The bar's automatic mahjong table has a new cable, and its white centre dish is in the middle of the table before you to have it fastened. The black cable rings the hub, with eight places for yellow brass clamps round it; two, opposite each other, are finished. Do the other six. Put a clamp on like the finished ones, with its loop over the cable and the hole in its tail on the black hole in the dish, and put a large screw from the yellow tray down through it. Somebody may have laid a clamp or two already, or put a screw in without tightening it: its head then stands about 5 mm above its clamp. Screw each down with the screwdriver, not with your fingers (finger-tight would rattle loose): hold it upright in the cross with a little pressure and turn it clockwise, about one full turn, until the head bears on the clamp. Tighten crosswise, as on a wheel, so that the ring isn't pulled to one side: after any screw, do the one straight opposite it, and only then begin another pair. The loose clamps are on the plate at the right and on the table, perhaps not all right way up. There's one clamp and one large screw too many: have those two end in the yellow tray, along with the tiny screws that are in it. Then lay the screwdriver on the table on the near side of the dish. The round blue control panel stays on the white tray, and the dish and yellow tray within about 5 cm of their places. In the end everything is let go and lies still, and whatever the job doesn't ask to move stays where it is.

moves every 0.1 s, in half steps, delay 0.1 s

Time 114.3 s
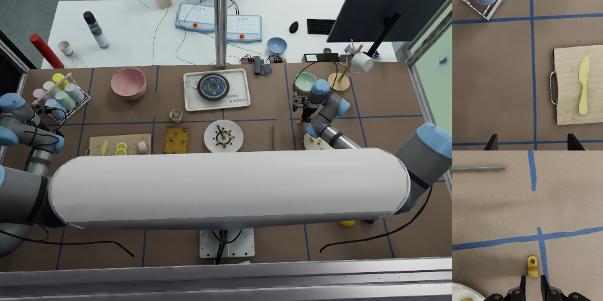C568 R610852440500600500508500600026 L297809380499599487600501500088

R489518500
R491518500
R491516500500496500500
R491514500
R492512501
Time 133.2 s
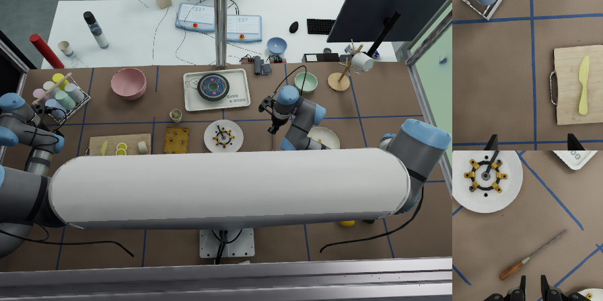C568 R560809401501600500563500577023 L297809380499599487600501500088

R604596518500538500500
R650626518500552500500
R693648512500564500500
R662620506500552500500
R689624494500558500500
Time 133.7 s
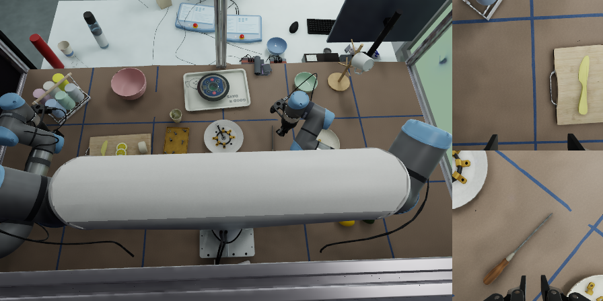C568 R579825403501600500580500560023 L297809380499599487600501500088

R713624479500562500500
R674596479500550500500
R699596466501554502500
R707588454501554502500
R713582444501556502500
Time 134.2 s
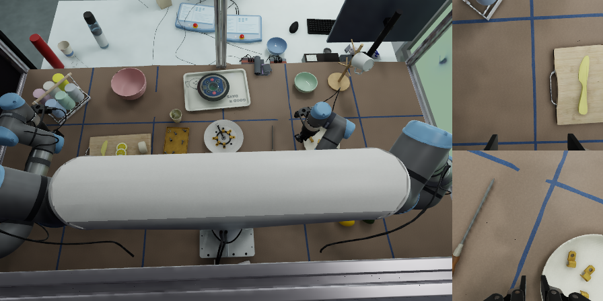C568 R611842400500600500594500533023 L297809380499599487600501500088

R701570441500552500500
R660550448500542500500
R608532462500528500500
R564518477500516500500
R534510487500508500500
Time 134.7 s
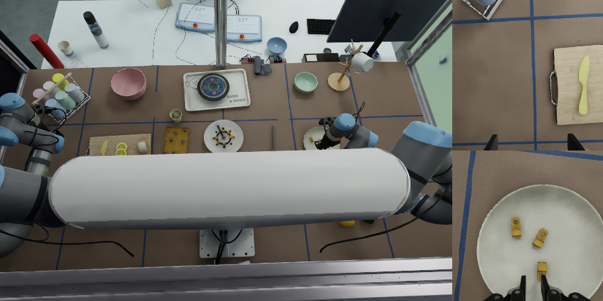C568 R632849393500600500599500515023 L297809380499599487600501500088

R517506493
R509504496
R506502498
hold
hold
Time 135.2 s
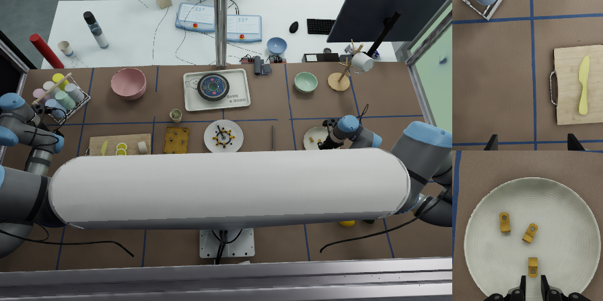C568 R634850392500600500599500513023 L297809380499599487600501500088

hold
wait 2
R499506503500500500505
R497510503500500500505
R498514505500500500505
R496516506500500500505
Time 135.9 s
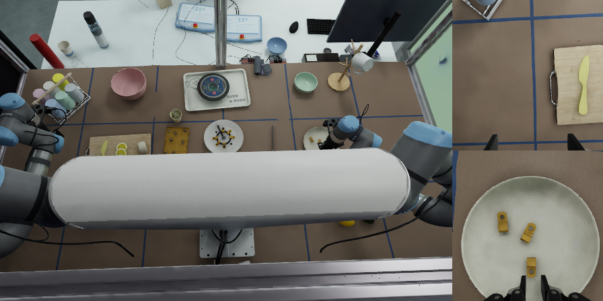C568 R634851392500600500599500513027 L297809380499599487600501500088

R496516506
R496516506
R495514504
R495512504
R495512504
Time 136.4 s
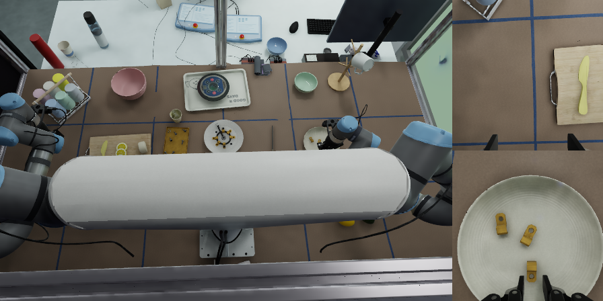C568 R634853393500600500599500513028 L297809380499599487600501500088

R495510504
R497510503
R497510503
R497508503
R497508503
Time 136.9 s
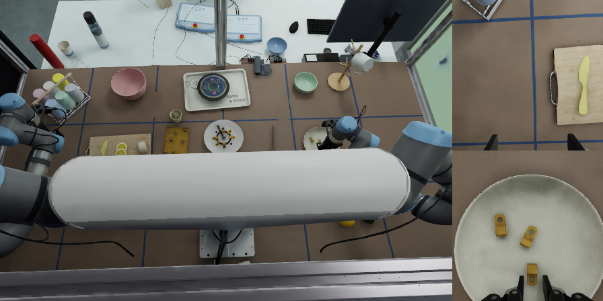C568 R634855393500600500599500513028 L297809380499599487600501500088

R497508503
R497508503
R495508504
R495508504
R495508504
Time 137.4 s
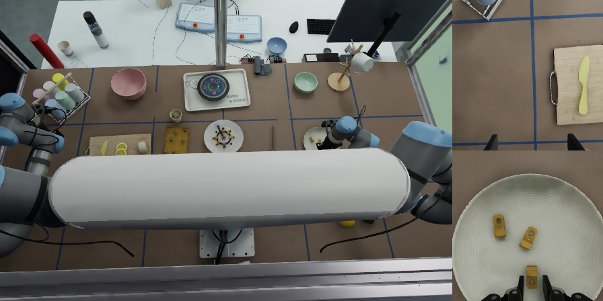C568 R634856394500600500599500513028 L297809380499599487600501500088

R497508503
R496506502
R496504502
R496502502
hold
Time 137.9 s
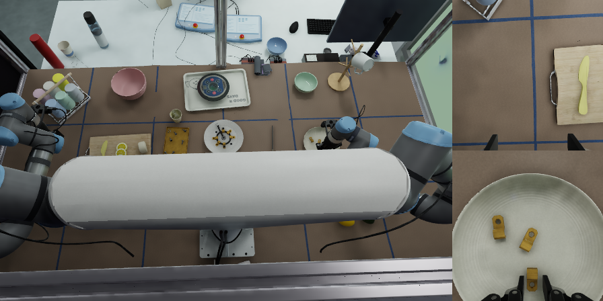C568 R634857394500600500599500513028 L297809380499599487600501500088

hold
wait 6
R500500500500500500472
R500500500500500500472
R500500500500500500472
hold
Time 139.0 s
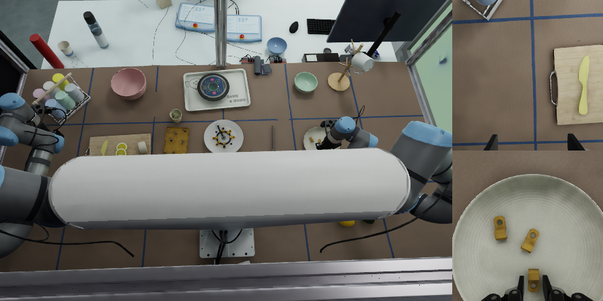C568 R634857394500600500599500513017 L297809380499599487600501500088

R500500500500500500482
R500500500500500500486
R500500500500500500486
R500500500500500500486
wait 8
R500470500
R500440500
R485408500500484500490
R472388501500468500490
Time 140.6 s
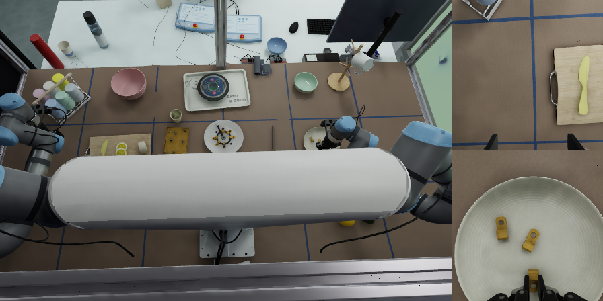C568 R633851394500600500599500515015 L297809380499599487600501500088

R440376502500454500490
R415370504500444500490
R393368505500438500490
R381366506500436500490
R374366507500434500490
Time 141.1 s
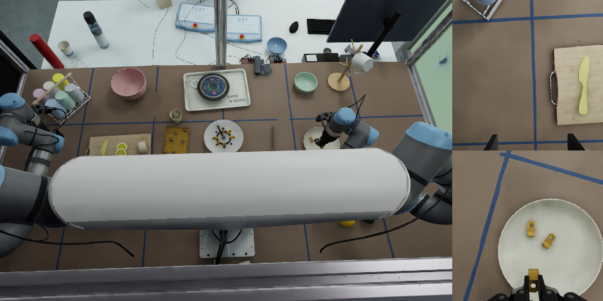C568 R622834395500600500592500539015 L297809380499599487600501500088

R404398505500450500490
R402396505500450500490
R400394506500448500490
R389384507501444502490
R381376506501450502490
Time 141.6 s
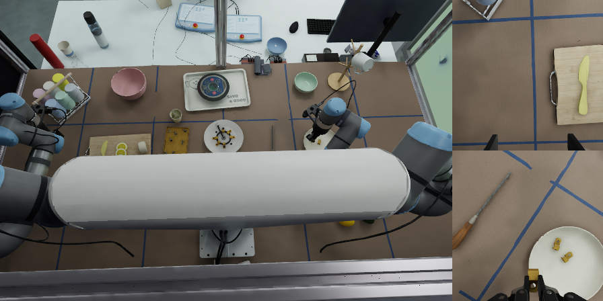C568 R606818396501600500578500563015 L297809380499599487600501500088

R374370507501460502490
R404398505500474500490
R434428503500484500490
R463458501500492500490
R483478501
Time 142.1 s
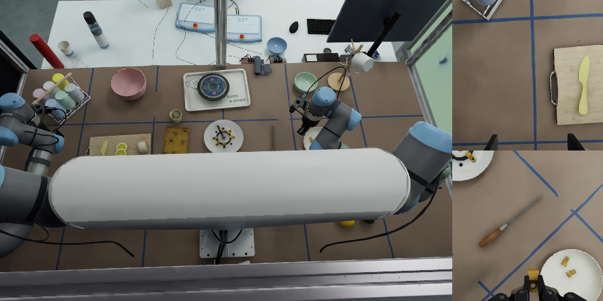C568 R591803397500600500566500575015 L297809380499599487600501500088

R491488500
R497494499
R498496501
hold
hold
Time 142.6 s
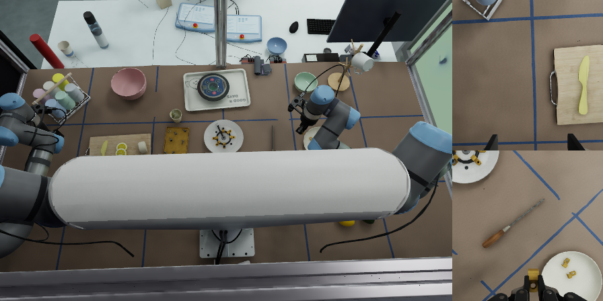C568 R590802397500600500565500576015 L297809380499599487600501500088

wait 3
R492510506
R463534520
R416568539
R357604558499498498490
R298636566
R326614552
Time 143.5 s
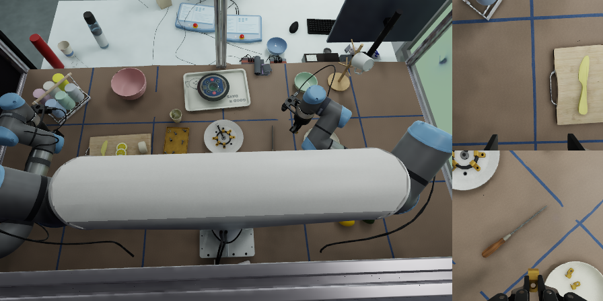C568 R579810402500600500565500576015 L297809380499599487600501500088

R285628543
R250636528
R294608518
R261614501
R246610484
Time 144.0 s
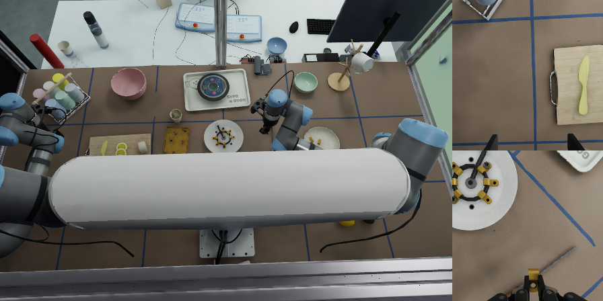C568 R546829408501600500565500576015 L297809380499599487600501500088

R296586482
R290580469
R309566461
R340552463501502502490
R385536471
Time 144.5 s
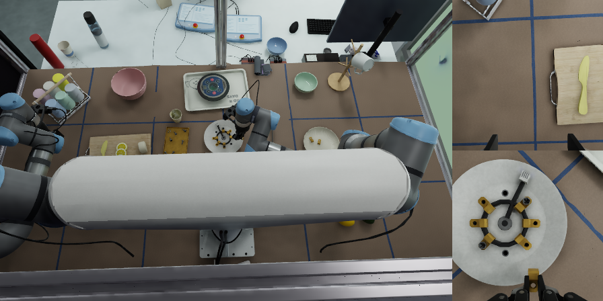C568 R513842404500600500565500576015 L297809380499599487600501500088

R430522480
R462512488
R482506493
R489504496
R494502496
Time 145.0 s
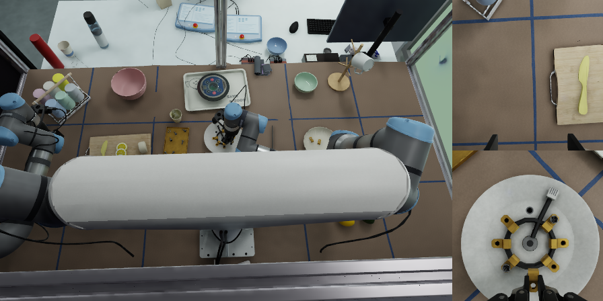C568 R507844403500600500565500576015 L297809380499599487600501500088

R497502497
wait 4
R501504502
R500508500
R500510500
R500512500
